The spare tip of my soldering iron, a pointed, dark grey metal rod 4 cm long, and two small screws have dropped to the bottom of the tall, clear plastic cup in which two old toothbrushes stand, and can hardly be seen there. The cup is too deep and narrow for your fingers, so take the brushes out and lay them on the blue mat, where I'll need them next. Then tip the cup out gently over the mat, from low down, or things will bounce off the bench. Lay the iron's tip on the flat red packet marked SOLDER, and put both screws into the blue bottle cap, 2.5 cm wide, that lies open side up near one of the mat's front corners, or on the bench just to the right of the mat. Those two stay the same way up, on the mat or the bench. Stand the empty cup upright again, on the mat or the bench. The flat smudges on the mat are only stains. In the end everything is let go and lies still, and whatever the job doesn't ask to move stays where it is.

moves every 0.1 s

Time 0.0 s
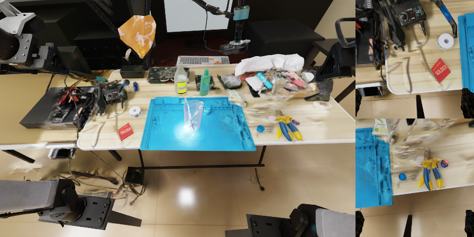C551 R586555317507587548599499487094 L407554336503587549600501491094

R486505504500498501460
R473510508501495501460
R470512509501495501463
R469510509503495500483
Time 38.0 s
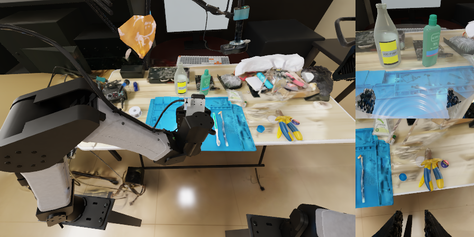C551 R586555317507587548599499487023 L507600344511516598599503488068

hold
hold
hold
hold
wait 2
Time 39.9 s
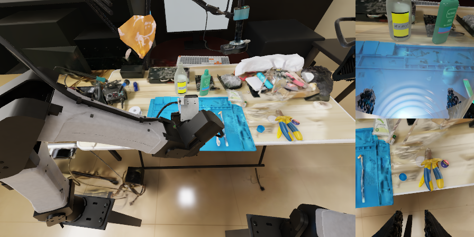C551 R586555317507587548599500487023 L501604338505539592600496497068

L493509476479498494500
L492509474477497494500
L491509472474496493500
L491508470473496493500
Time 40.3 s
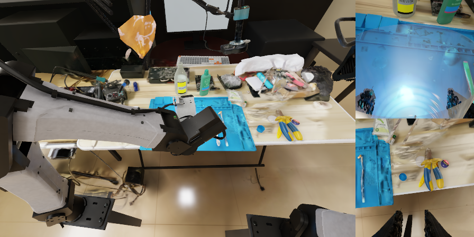C551 R586555317507587548599500487023 L500605332505556583599488502068

L490508468472495492500
L489508466471495492500
L490507466470495492500
L489507466470495493500
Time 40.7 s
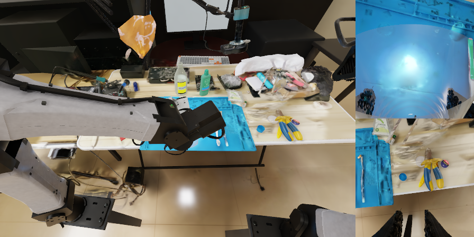C551 R586555317507587548599500487023 L498607325507572569598482509068

L489505466470495493500
L488505467470494493500
L488505469470495492500
L490504469470495492500
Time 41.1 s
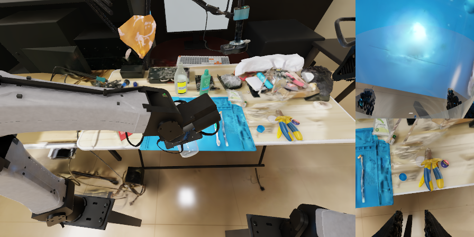C551 R586555317507587548599500487023 L496608317510587549596478519068

L493505472470497491500
L495507475469498490500
L496511482469500490500
L495515485469501489500
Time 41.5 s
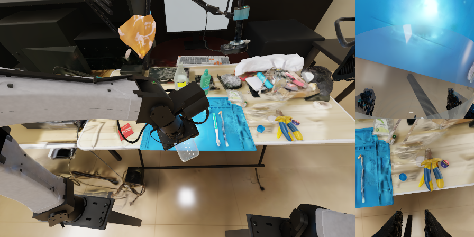C551 R586555317507587548599500487023 L495610313520595523591474531068

L493520488470502490500
L492524489470504491500
L497519488477505493500
L500519489478506493500
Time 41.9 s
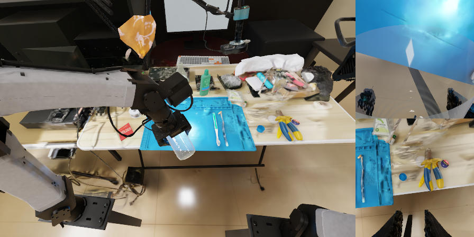C551 R586555317507587548599500487023 L492613314528596504588473539068

L500521488478506493500
L498521490476505493500
L496518493476503493500
L499512489477504493500
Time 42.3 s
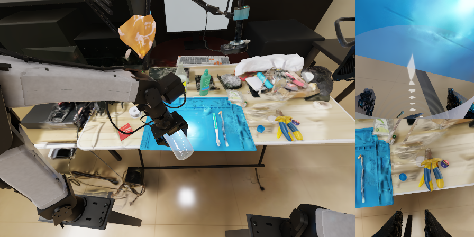C551 R586555317507587548599500487023 L490617315533594488586475544068

L502505486478504493500
L504499485479504492500
L504496485478504492500
L503496484477503492500
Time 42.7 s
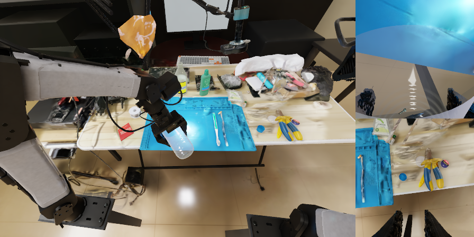C551 R586555317507587548599500487023 L491617315539589478585474546068

L502497483476503492500
L502496481475503492500
L502495481475503492500
L502496484476502492500
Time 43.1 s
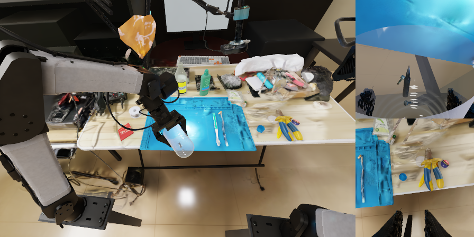C551 R586555317507587548599500487023 L492616314545582464583476549068

L501497486478502493500
L501498487482501495500
L501498487485501496500
L501497487487501497500
